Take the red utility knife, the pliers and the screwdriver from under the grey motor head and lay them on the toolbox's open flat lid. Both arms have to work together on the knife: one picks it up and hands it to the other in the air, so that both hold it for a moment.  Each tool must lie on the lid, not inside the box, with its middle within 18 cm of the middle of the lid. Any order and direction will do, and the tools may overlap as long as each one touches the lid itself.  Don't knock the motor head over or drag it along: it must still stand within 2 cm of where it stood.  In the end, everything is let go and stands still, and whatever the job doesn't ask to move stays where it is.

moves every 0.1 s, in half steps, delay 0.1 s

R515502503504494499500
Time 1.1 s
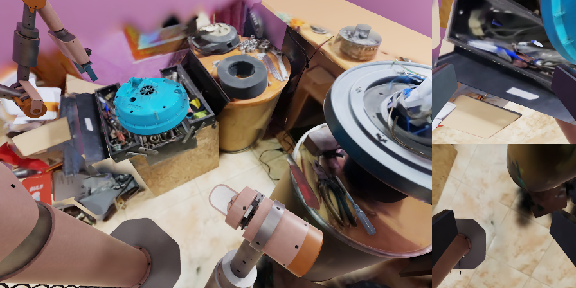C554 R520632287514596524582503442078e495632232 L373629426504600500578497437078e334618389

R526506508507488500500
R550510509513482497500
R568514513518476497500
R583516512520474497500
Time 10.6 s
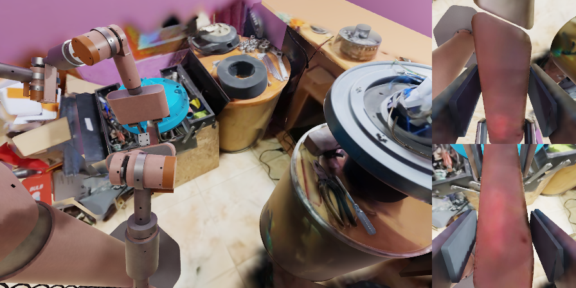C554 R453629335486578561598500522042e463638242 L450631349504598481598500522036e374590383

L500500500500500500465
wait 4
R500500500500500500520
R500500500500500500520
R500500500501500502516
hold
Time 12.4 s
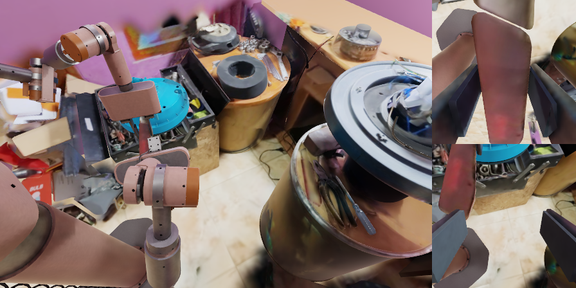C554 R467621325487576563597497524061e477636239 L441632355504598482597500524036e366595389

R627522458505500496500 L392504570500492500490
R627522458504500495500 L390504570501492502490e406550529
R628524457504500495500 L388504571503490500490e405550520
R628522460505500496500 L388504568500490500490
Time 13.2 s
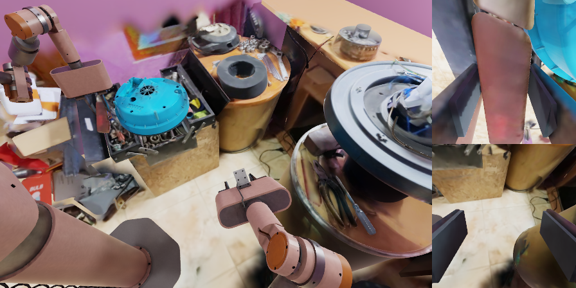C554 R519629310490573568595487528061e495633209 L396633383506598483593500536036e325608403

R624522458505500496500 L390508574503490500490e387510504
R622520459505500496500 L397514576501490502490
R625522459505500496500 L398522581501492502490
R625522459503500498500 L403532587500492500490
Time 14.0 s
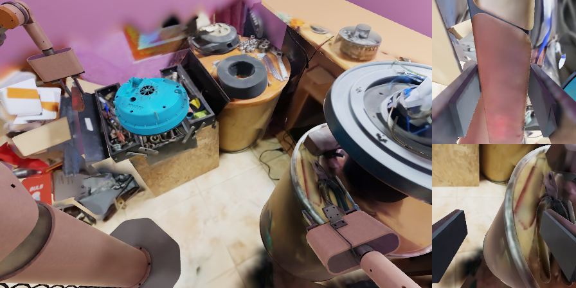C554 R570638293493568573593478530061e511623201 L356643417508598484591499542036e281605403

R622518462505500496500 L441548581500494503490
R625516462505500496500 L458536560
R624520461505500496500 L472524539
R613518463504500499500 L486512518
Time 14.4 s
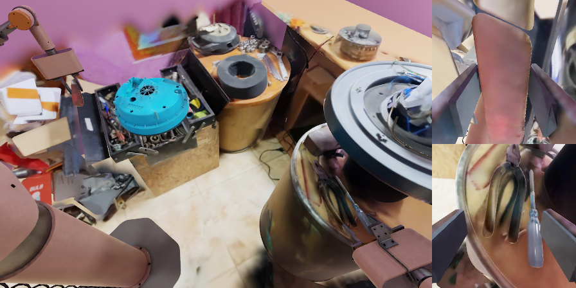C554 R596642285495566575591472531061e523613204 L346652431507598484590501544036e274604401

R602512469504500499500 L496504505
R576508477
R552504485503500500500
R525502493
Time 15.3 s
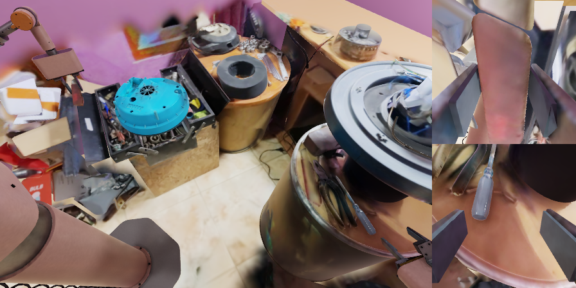C554 R616645279495564577590469531061e538597211 L345653433507598484590501544036e274604401

R493506510489506506475 L500528500
R487510515480506510493 L499534498
R480514520474510515500 L499538498
R478514524472510516500 L500532500
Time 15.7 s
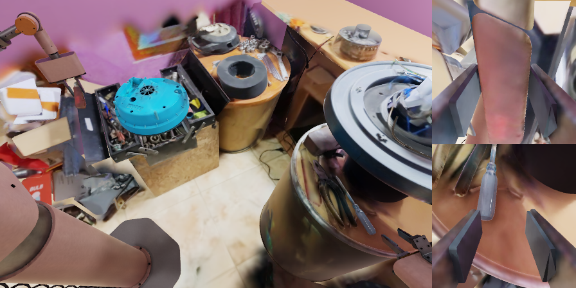C554 R615647280495571570594480528036e537598212 L345658433508598484590500544036e273605400

R479516526472510516500 L500526500
R484522525480506510500 L499522498
R489528521489502506500 L500520497
R494530515495502504500 L500512500
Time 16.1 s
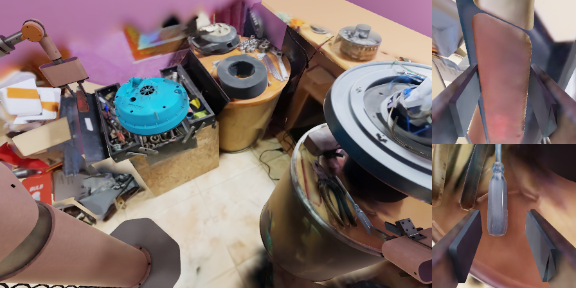C554 R611651285491581558597493524036e538597219 L345663433507598484590500544036e273607398

R496530511
R496528508
R496528508
R498518504
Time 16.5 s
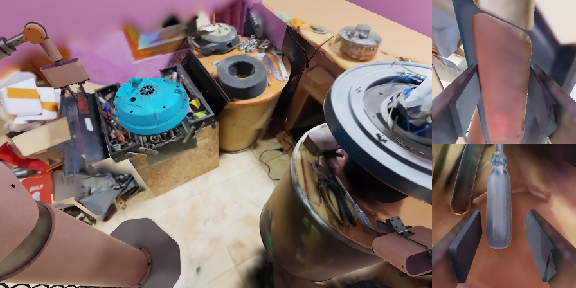C554 R610656287491582557597495523036e538597221 L345664433507598484590501544036e273607398

R498506501
R500500500500500500464 L502500499500500500517
R500500500500500500464 L500500500500500500517
R500500500500500500479 L500500500500500500513
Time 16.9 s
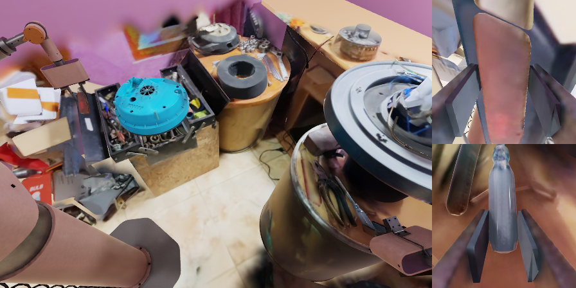C554 R610658288491582557597495523022e538598221 L345665433507598484590501544045e273607398

R500502500500500500479
R500500500500500500479
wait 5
R502482493 L500478500
R505462486 L500456500
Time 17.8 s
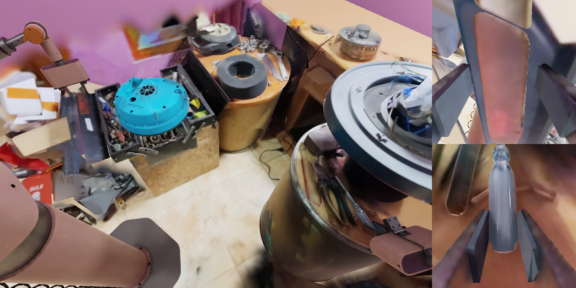C554 R610658288490582557597495523022e537598221 L345664433507598484590501544052e273607398

R488436484 L503422498
R473414485 L508396494
R431436505 L533386480
R397470526 L555390463
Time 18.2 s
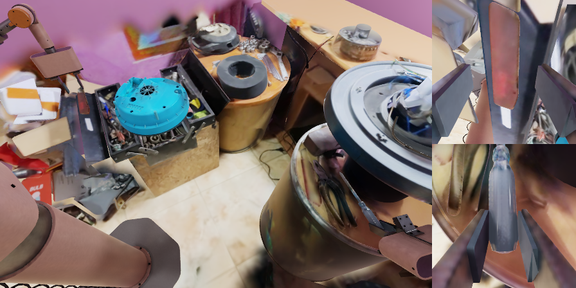C554 R606644285491582557597496522022e535600217 L346647431507598483589502545052e276603403

R376488535 L579412442e587508524
R375490541500498500490 L593434431e605520515
R376492539 L603450424
R378492538 L603456421500506497500
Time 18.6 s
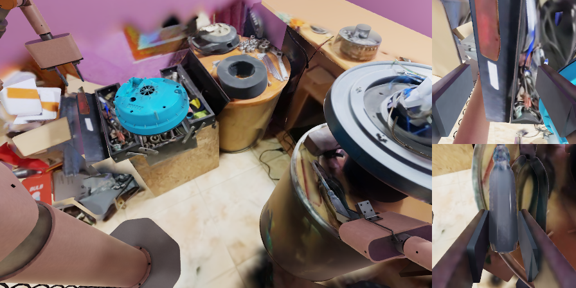C554 R582640293490582557597496522022e524614212 L362631419507598484589501546052e293603407

R375490541500498500490 L605464417499508498500
R375490541 L605470417499508498500
R376490542 L607476416498508497500
R378490541500498500490e445538527 L607480416498510497500e624508471
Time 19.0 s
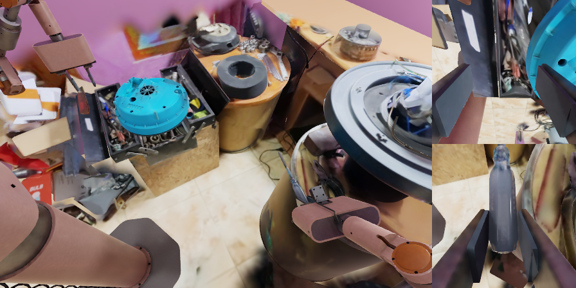C554 R556638301490582557598497522022e513623212 L383624402507598483591501542052e316604408

R375488541e446536531 L607484416496510498500e622506462
R378488541 L607488416496510498500
R379490540500498500490 L605490414496510498500
R378490541 L605488414497510500500
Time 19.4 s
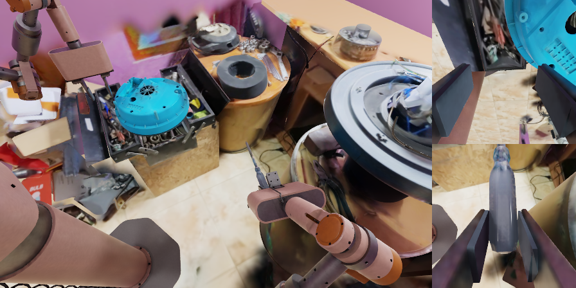C554 R531636309490582557598498522022e503630218 L405621385507598480593501536052e340604401

R376488542501498502490 L604488415497510500500
R375488541 L604488415496510498500
R375488541500500500490 L604490415496510498500
R376488542 L604490415497510500500e580446469
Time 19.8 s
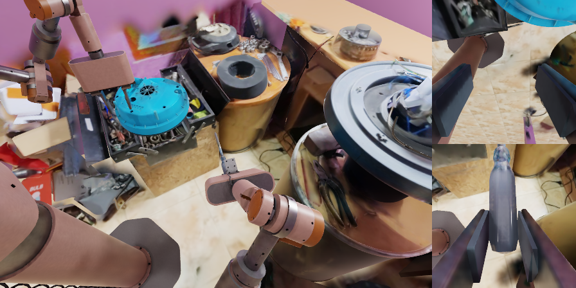C554 R506634318489582557598499521022e492634225 L427619368507597477596501530052e359598393

R373486542 L597490420497510500500e571438478
R375486541500498500490 L588490430499508498500
R373486542 L564492448499506498500
R373486542501498502490 L543494464
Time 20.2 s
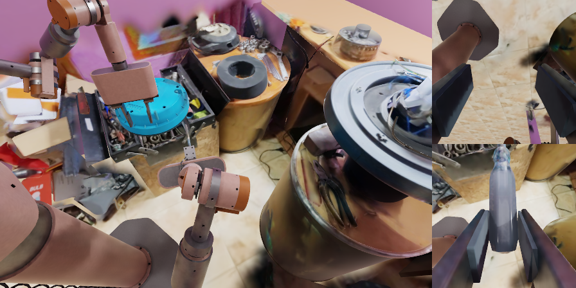C554 R480632326489582556598500520022e480636236 L446617352506596474597500523052e373588387

R384486539 L522498483e512466509
R394488533 L506498495e498470524
R424492526e483494531
R445494517e504492522
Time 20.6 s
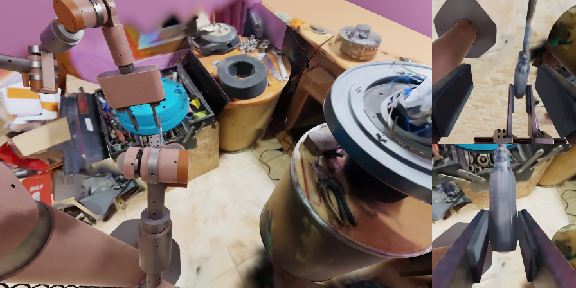C554 R458629333488582556598501521022e470636245 L450616349506596474598500522052e376583387

R476496508
R492498503
hold
hold
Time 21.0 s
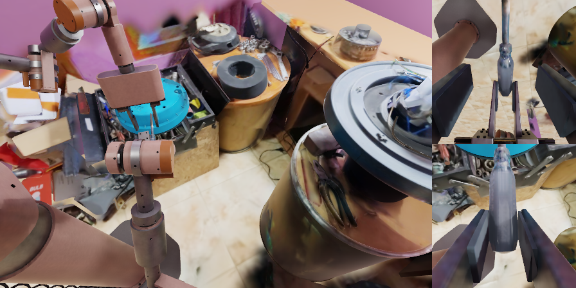C554 R453629335488582556598500521022e470636247 L450616349506596474597500522052e376584387

hold
L503516490
L505532484
L506550478
L508560474
L505550481
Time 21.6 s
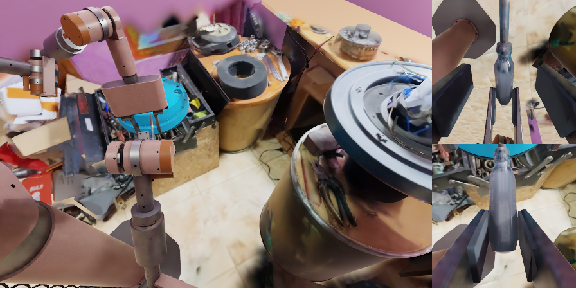C554 R453629335488582556598500521022e470636247 L452624346506596474597500523052e375587385

L501536489
L499518496
L499506498
L500500500500500500460
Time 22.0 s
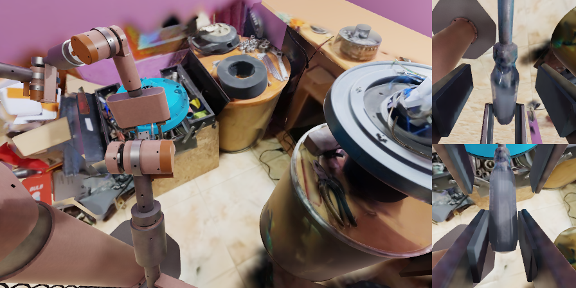C554 R453629335488582556598500521022e470636247 L452630343506596474597500523052e375590383

L500500500500500500460
L500500500500500500468
L500500500500500500480
L500500500500500500480
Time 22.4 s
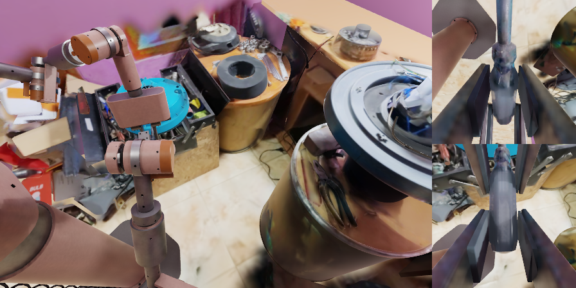C554 R453629335488582556598500521022e470636247 L452630344506596474597500523022e375590383

L500500500500500500480
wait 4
R500500500498500501520
R500500500498500501520
R500500500500500500514
hold
